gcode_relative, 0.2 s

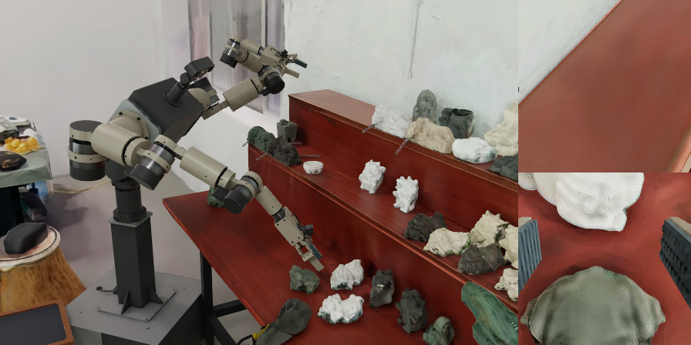R 730 -380 82, 59 18 -79, 30 -95 1, 55. L 450 418 490, 93 2 -37, -12 -93 -34, 76. Camera 1038 -1740 861, -32 88 -34, 94 34 0

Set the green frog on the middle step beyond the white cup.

T1 G91 G1 X-0.6 Y1.1 Z0.2 A0.0 B0.0 C0.2 S54.8
